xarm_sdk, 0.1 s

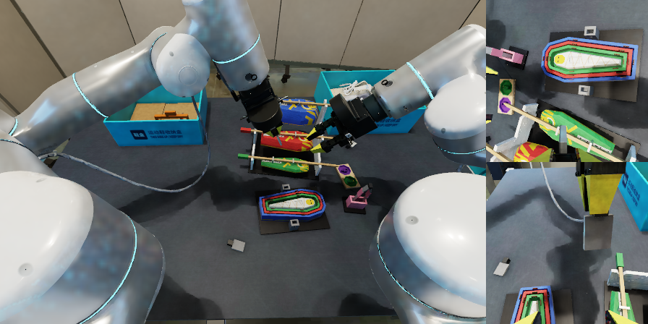R 572 -179 259, -1 71 -70, 100 1 -1, 47. L 599 -68 284, -1 -42 -91, -16 90 -41, 17. Camera 141 35 736, 61 -2 -79, -3 -100 0
right.set_servo_cartesian([571.8, -178.6, 258.5, -179.0, -45.2, 89.8])
right.set_gripper_position(464)
left.set_servo_cartesian([599.1, -68.3, 284.5, -155.8, -4.0, -171.9])
left.set_gripper_position(166)

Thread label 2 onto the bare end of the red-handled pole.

right.set_servo_cartesian([565.6, -251.3, 263.7, -180.2, -36.3, 89.5])
right.set_gripper_position(474)
left.set_servo_cartesian([624.6, -137.6, 276.7, -162.5, -7.5, -158.8])
left.set_gripper_position(0)
